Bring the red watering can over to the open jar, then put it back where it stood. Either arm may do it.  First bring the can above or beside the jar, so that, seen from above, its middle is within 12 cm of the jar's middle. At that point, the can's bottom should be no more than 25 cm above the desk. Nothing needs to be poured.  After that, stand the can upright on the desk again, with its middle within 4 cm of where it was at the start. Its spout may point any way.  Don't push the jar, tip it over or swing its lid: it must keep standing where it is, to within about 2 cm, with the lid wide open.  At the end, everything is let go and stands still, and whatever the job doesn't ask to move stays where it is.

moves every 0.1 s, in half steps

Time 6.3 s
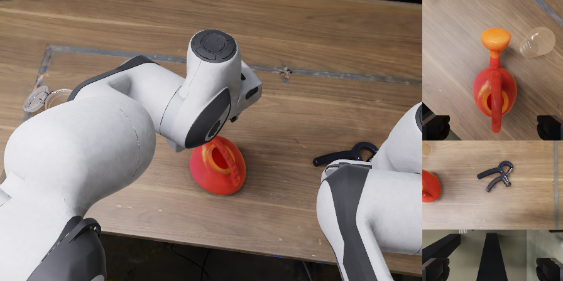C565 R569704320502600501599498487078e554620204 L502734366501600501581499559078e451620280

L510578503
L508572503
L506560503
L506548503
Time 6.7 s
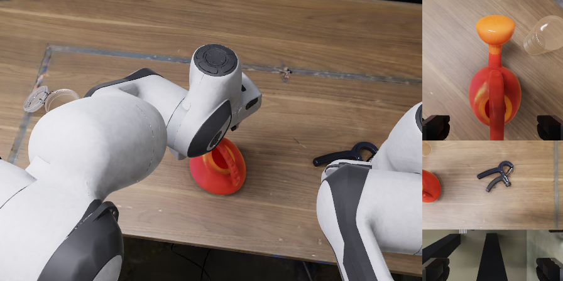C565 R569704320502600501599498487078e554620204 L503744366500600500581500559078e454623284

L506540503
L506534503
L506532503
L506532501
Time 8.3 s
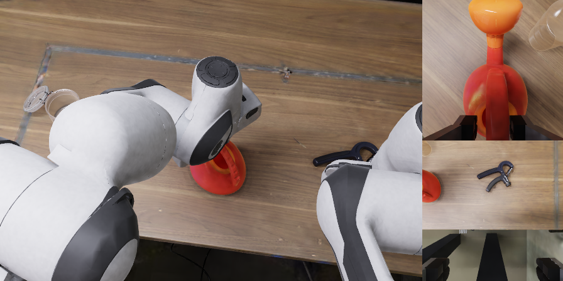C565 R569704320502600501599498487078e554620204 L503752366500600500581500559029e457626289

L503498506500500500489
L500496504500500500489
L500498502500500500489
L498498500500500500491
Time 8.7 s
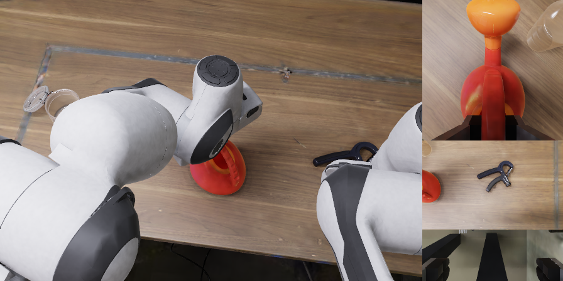C565 R569704320502600501599498487078e554620204 L504752366500600500581500559017e457626289

L498498500500500500494
L498498500500500500494
L498498500500500500494
L498498500500500500504
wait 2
L498476498
L498454498
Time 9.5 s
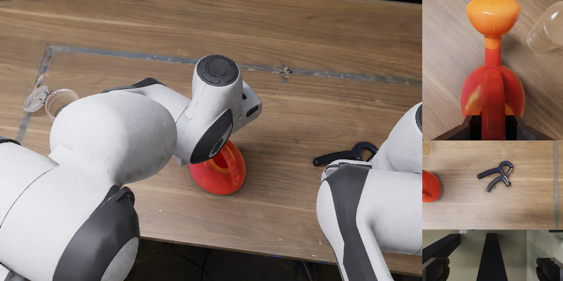C565 R569704320502600501599498487078e554620204 L504751367500600500581500559017e457626289

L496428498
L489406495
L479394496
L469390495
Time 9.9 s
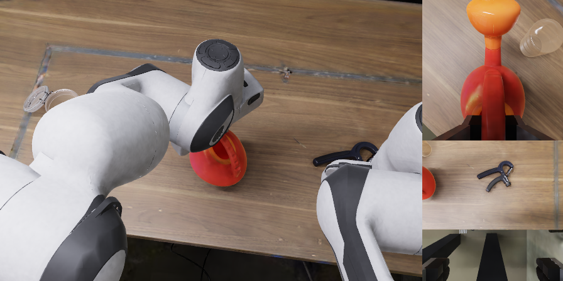C565 R569704320502600501599498487078e554620204 L504741368500600501580499559014e454623285

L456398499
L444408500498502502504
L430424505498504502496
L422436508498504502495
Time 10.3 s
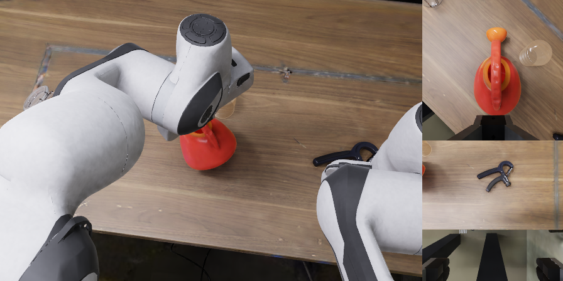C565 R569704320502600501599498487078e554620204 L497727370501600501579499561000e448619278

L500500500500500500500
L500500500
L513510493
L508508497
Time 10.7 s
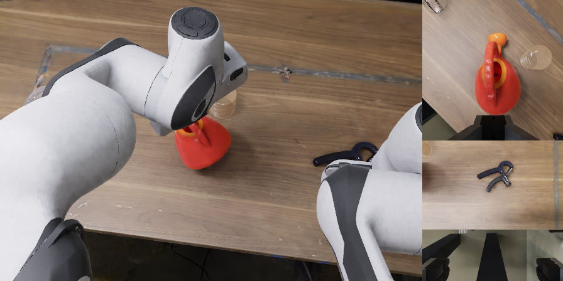C565 R569704320502600501599498487078e554620204 L495725371501600501580499560000e447618277

L504504500
L504504500
L488510515495500490540
L471514533490500483540
L453520549485502475540
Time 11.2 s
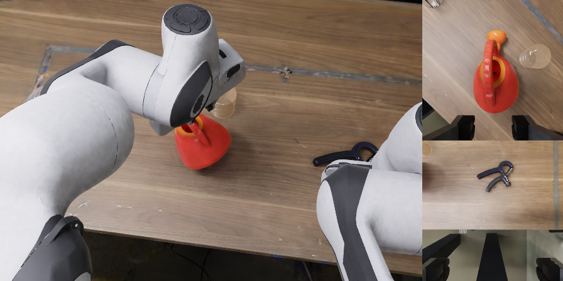C565 R569704320502600501599498487078e554620204 L495726372506600498579496562039e447619278

L440524561483504474540
L436528563481506472532
L442530562481506472516
L462522544486506481500
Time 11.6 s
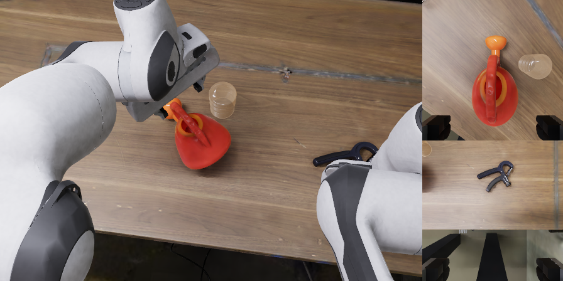C565 R569704320502600501599498487078e554620204 L485729381521597491577490562077e446621285

L470522539486506483500
L475518533486506483500
L475516531486508481500
L476512525490506485500
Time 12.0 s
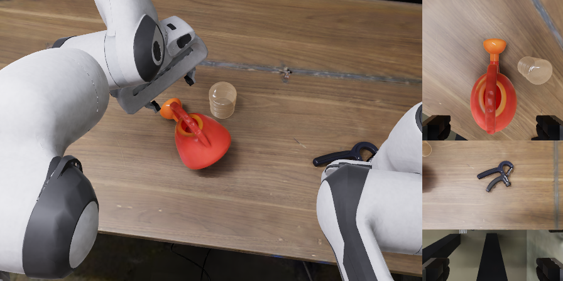C565 R569704320502600501599498487078e554620204 L481732385528595485577487563077e445624291

L476512523493506487500
L482510520493506489500
L486510516493506489500
L486508516493506491500
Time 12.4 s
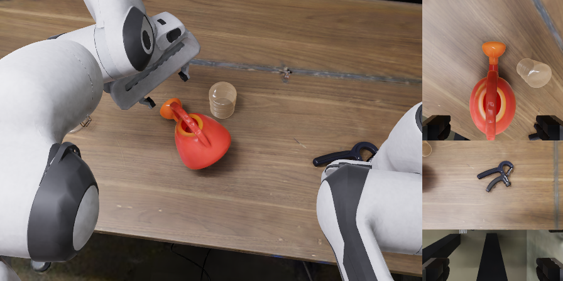C565 R569704320502600501599498487078e554620204 L479733388533593482576485563077e445626295

L484510516493506491500
L483510514493506491500
L483510514493506491500
L487508511495504492500
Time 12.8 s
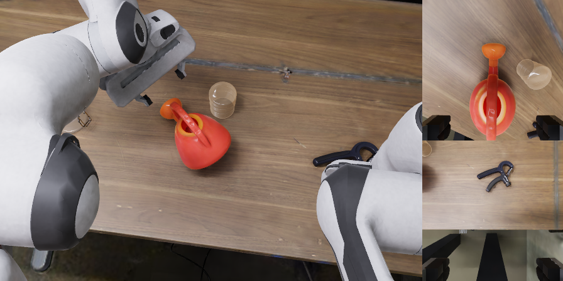C565 R569704320502600501599498487078e554620204 L477734390536591480576484563077e444628297

L491504507497504494500
L494502503497504494500
L496500498498506496500
L496500498498506496500
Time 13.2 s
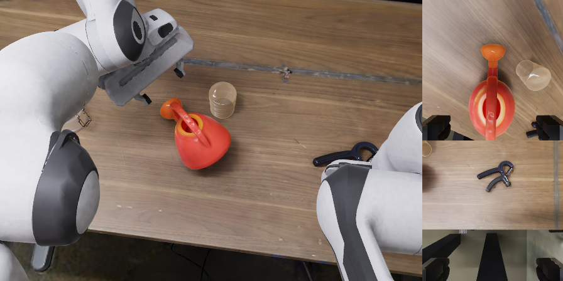C565 R569704320502600501599498487078e554620204 L477735391537590479576483563077e444628299

L496500498498506496500
L494500501
L496502500
hold
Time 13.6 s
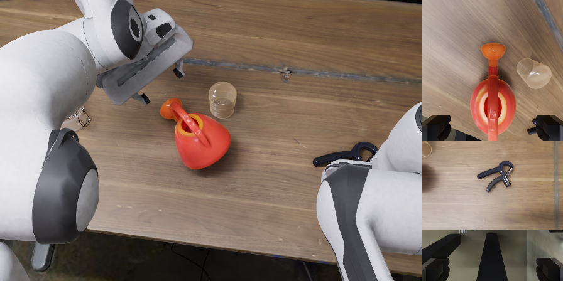C565 R569704320502600501599498487078e554620204 L476734391538590478577483561077e444629299

hold
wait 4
L506520499
L510540499
L516562496
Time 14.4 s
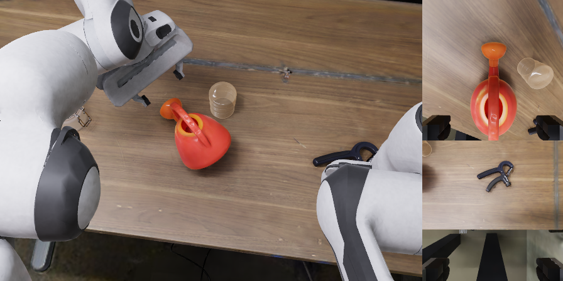C565 R569704320502600501599498487078e554620204 L476737391539589476577483561077e444630300

L522570496
L524566497
L524556495506498503500
L519542494506498503500
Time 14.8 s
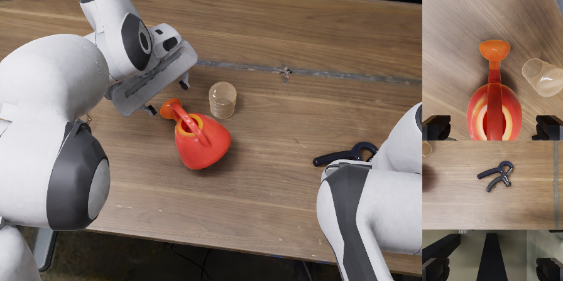C565 R569704320502600501599498487078e554620204 L479745390538589475577484561077e446633304

L517532494506498501500
L513526491506498501500
L509520491506500501500
L507520491506500501500
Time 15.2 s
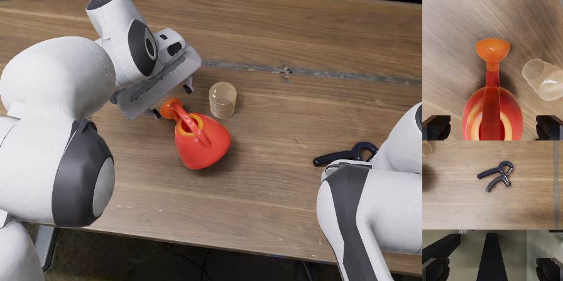C565 R569704320502600501599498487078e554620204 L481749390539589476577483561077e447634306

L509522489
L511522489506498501500
L511524487504498504500
L509518489504498504494
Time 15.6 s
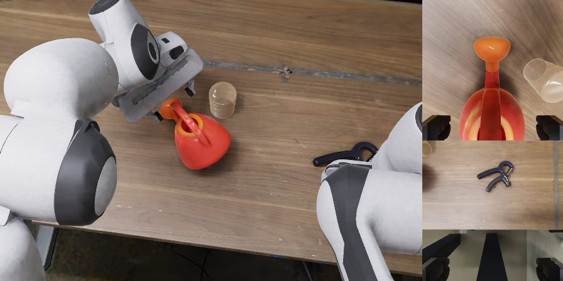C565 R569704320502600501599498487078e554620204 L482752389539589476577483561076e447635306

L505512489504498504494
L503508492504498504489
L503504494506498501489
L503504494506498501489
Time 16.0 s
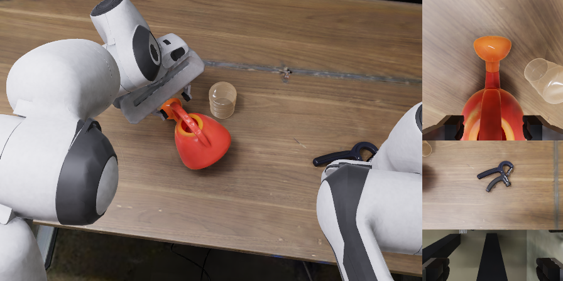C565 R569704320502600501599498487078e554620204 L482752389539589477577483561052e447635307

L503504492504498502489
L501502490504500502494
L501500492502500502489
L499496494502500502489
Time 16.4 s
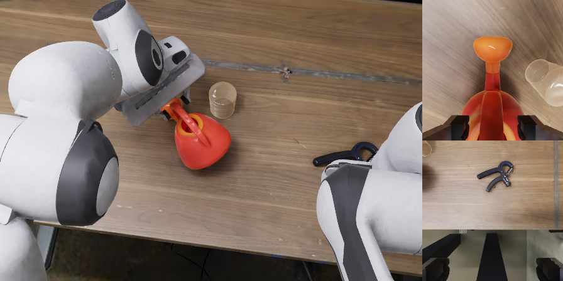C565 R569704320502600501599498487078e554620204 L482754389538590478577483561035e448635306

L500492496502500500489
L498490496500500500489
L498492496500500500489
L498494498500500500489
